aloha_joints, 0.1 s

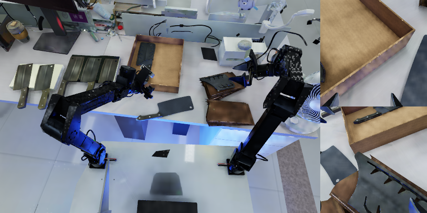R joints -23 112 98 -87 -63 -90, 381 -292 177, 24 85 -47, 90 -38 -22, 87. L joints -24 83 46 -2 16 13, 346 98 102, 55 -55 -63, -69 -72 2, 51. Camera -193 24 847, 50 2 -87, 4 -100 0
[-0.412, 1.443, 0.796, -0.028, 0.273, 0.228, 0.58, -0.409, 1.955, 1.719, -1.518, -1.103, -1.575, 0.99]

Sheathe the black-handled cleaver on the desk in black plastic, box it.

[-0.411, 1.350, 0.666, 0.007, 0.454, 0.364, 0.59, -0.407, 1.957, 1.721, -1.533, -1.120, -1.587, 1.00]
